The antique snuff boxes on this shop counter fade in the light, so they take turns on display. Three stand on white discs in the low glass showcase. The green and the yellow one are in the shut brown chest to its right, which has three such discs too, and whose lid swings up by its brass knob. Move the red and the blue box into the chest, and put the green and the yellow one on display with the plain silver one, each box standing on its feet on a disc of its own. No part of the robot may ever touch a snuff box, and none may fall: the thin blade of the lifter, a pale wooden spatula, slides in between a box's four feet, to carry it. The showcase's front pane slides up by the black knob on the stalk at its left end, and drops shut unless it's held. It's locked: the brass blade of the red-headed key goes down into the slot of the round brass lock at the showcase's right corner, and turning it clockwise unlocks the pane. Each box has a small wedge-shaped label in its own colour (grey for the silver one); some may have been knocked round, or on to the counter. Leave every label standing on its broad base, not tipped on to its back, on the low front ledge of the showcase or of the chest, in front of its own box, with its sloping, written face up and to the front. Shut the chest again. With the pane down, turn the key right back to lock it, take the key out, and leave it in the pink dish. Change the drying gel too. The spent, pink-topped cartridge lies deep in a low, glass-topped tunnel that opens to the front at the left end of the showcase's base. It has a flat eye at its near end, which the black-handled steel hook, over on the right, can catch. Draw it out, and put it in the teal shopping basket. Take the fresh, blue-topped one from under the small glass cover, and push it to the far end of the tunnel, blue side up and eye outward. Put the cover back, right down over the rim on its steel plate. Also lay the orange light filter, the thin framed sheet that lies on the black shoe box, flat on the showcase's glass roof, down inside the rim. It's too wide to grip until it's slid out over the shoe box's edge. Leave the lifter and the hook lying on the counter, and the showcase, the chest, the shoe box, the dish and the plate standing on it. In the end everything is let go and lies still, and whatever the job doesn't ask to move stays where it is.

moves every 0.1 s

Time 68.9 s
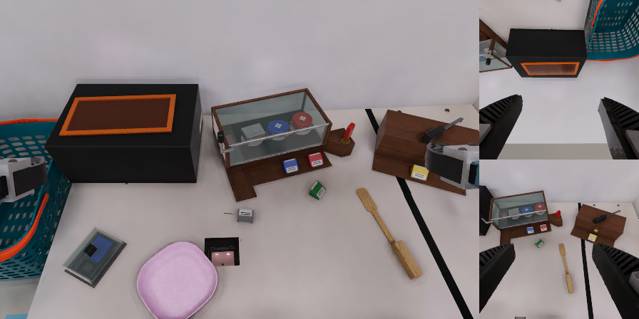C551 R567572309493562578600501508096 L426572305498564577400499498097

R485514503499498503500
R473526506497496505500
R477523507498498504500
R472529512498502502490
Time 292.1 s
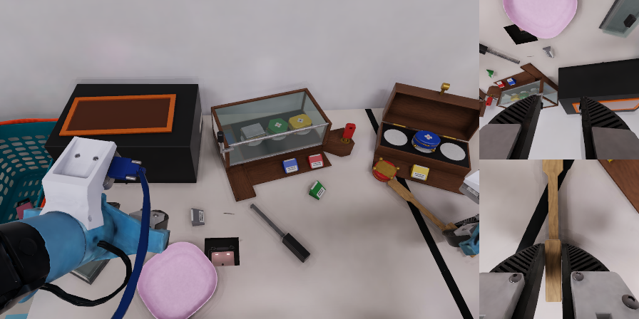C551 R605648319483593533587499549018 L461600305514577562402500522048

R497501501500502502490
R497501501
R497501500
R498501500
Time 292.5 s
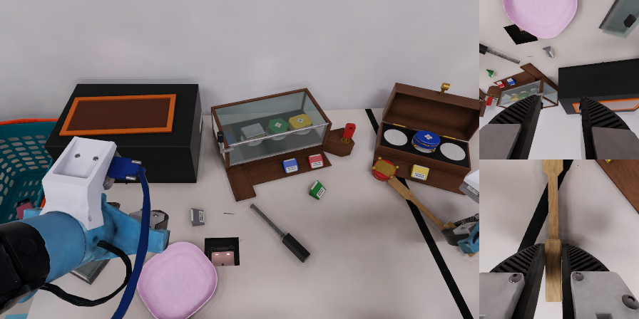C551 R605648319482592534588500548018 L461600305514577562402500522048

R498501499
hold
hold
hold
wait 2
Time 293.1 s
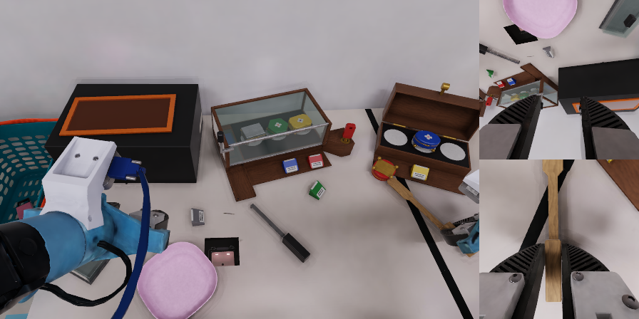C551 R605649319482592533588500548018 L461600305514577562402500522048

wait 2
R499500502
R498499504
R498499505
R498499506
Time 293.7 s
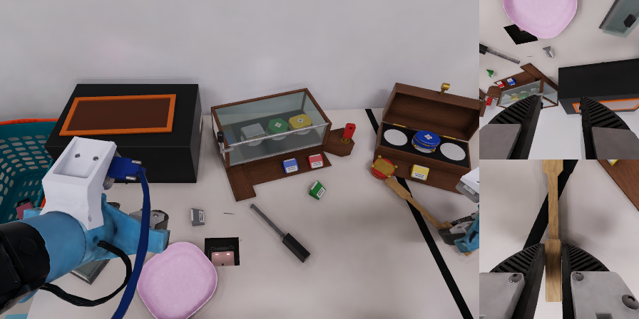C551 R603649320481592533588501548018 L461600305514577562402500522048

R499499507
R499499508
R500499508
R501498509
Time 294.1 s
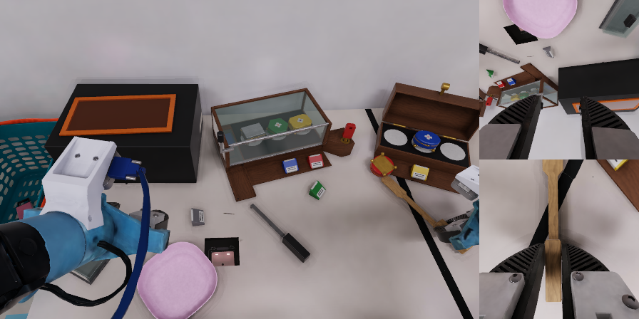C551 R602649321480592533588502548018 L461600305514577562402500522048

R501498509
R502498510
R503498508
R505497507
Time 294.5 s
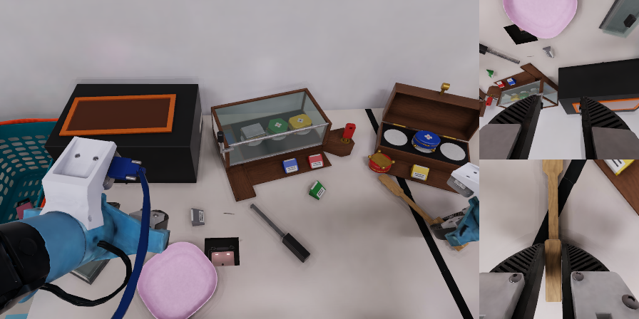C551 R601649322480593532588502548018 L461600305514577562402500522048

R508495499501502499490
R510493492
R506486486501506499490
R501478481501509499490
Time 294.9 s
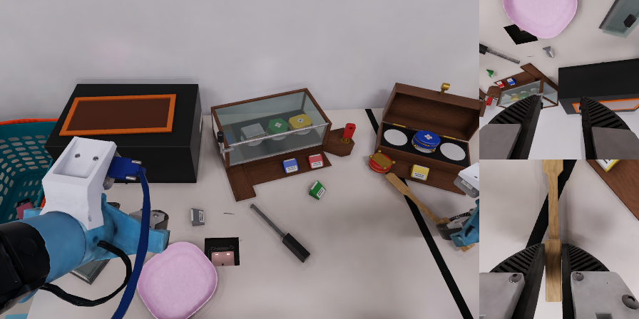C551 R603647321483592535590500544018 L461600305514577562402500522048

R494477479500510500490
R492478478499510501490
R495487484498506501490
R498493490498503500490
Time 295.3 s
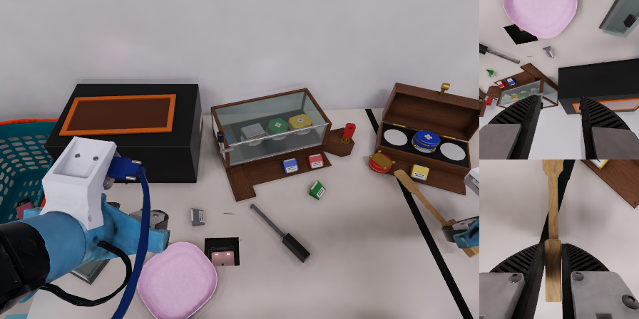C551 R601641317486592537594500535018 L461600305514577562402500522048

R500498494
R501499495
R501499496
R501499496
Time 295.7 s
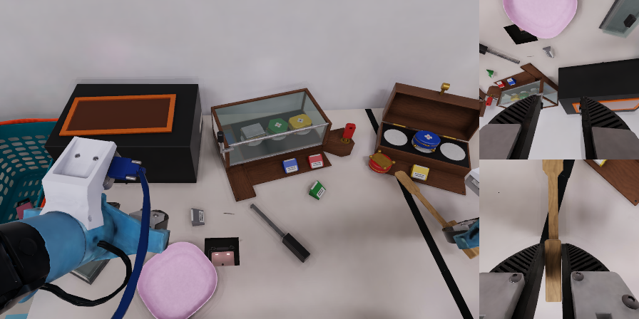C551 R601641316486592536594500534018 L461600305514577562402500522048

R501498497
R501499498
hold
hold
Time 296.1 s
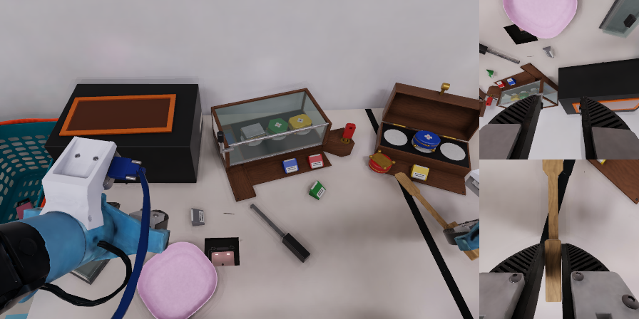C551 R601641315487593535594500535018 L461600305514577562402500522048

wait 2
R489502502500510500490
R478504504500519500490
R465508506501530500490
R464509508501535500490
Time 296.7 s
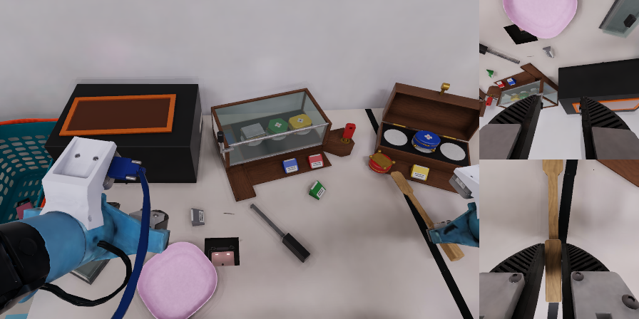C551 R592642316493593536599502514018 L461600305514577562402500522048

R474506508502529500490
R480506513503526499490
R480507518503525499490
R483508524503523499490
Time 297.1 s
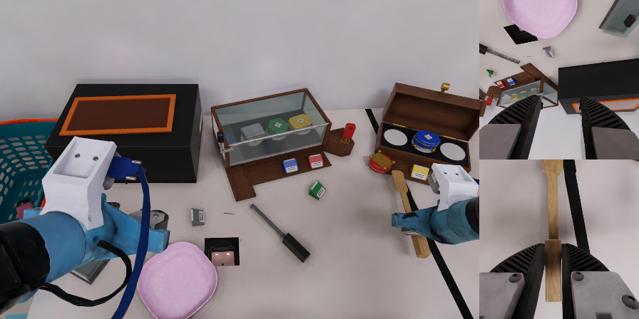C551 R584644319505593536599501484018 L461600305514577562402500522048

R488509526502520499490
R492509529502516499490
R492506532504514500490
R491503527504508500490
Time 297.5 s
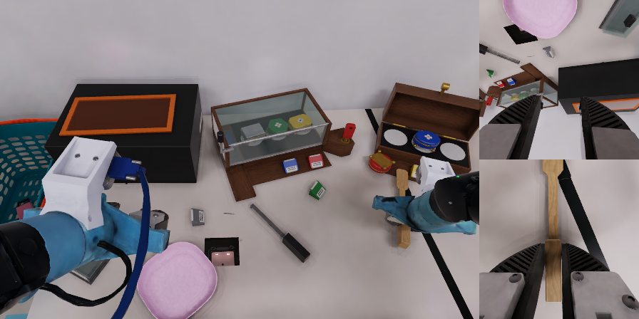C551 R582648325514593533593499465018 L461600305514577562402500522048

R490501521504504500490
R490500515
R490499512
R490499511
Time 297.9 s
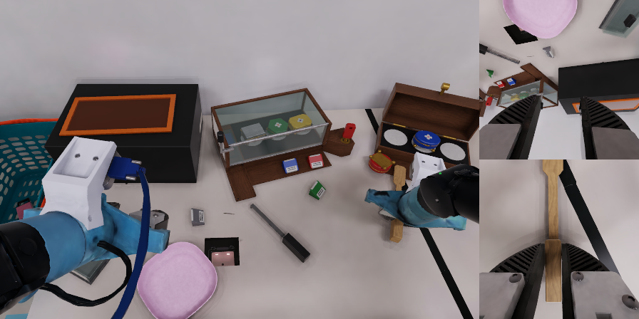C551 R580648328515593534592499461018 L461600305514577562402500522048

R490499511
R492499509
R494499508
R498498501
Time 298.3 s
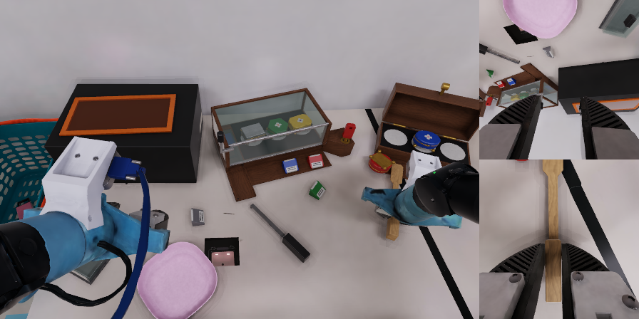C551 R579648329515593535592499461018 L461600305514577562402500522048

R501498495
R495496482
R488496471
R479496467
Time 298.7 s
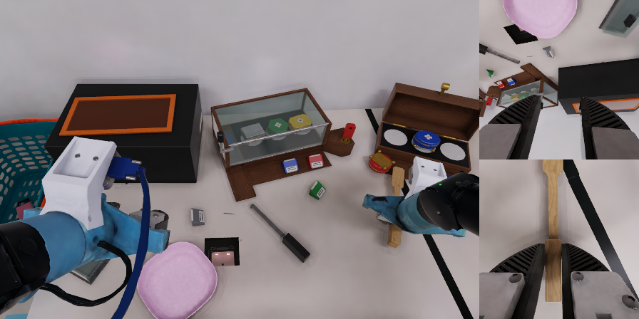C551 R577647323515592536593500462018 L461600305514577562402500522048

R474496469499499501490
R464498485
R457500500500499502490
R452500511
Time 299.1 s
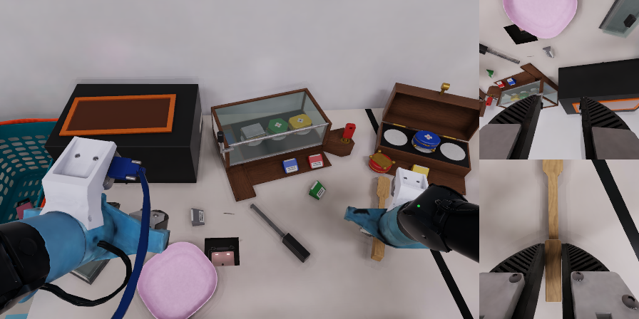C551 R565646318513593535593501462018 L461600305514577562402500522048

R449500518502499502490
R464503524
R479506528501500501490
R493508528
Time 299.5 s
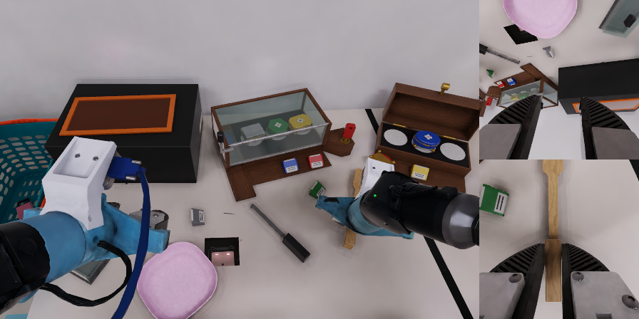C551 R555647325512593536592502462018 L461600305514577562402500522048

R498508527
R499505519
R498502513502497501490
R496500508502497500490
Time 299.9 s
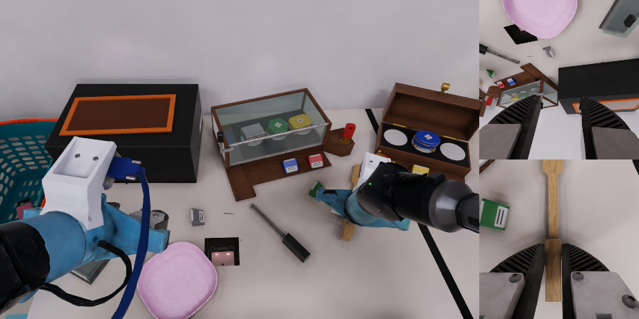C551 R556649329512593536592503461018 L461600305514577562402500522048

R496500507
R496500506
R495501505
R495500504
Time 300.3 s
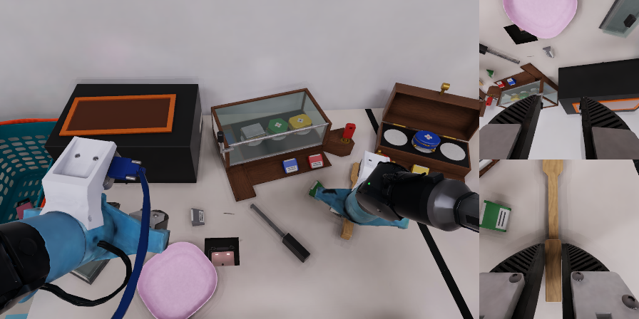C551 R556649330512592536593503462018 L461600305514577562402500522048

R496500503
R498500502
hold
hold
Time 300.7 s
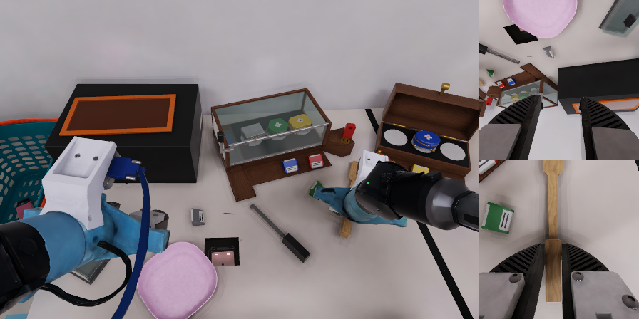C551 R555649331512592537593503463018 L461600305514577562402500522048

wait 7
R503500505
R506501510499500501490
R508501515
R510501516
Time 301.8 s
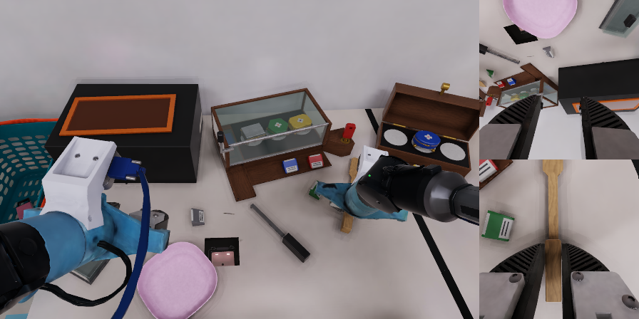C551 R557649334511592537593503464018 L461600305514577562402500522048

R510501516
R509501515
R507503511
R505505507
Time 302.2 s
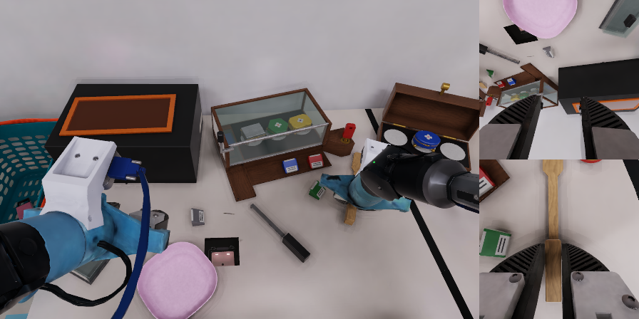C551 R560650338511592537593503464018 L461600305514577562402500522048

R503504503
R502502502
hold
hold
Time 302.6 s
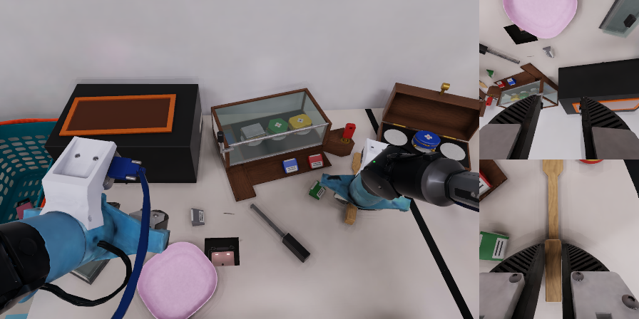C551 R560651339511592536593503464018 L461600305514577562402500522048

hold
hold
hold
hold
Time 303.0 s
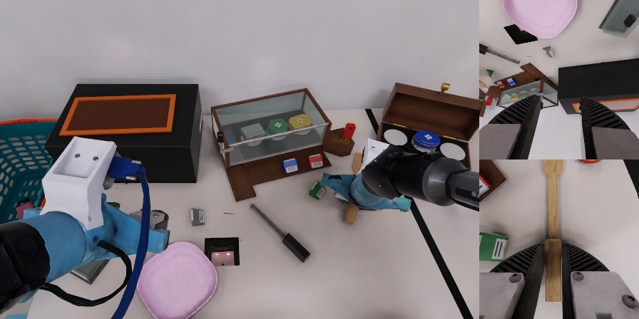C551 R560651339511593536593503463018 L461600305514577562402500522048

hold
hold
R500501500
R500502500
hold
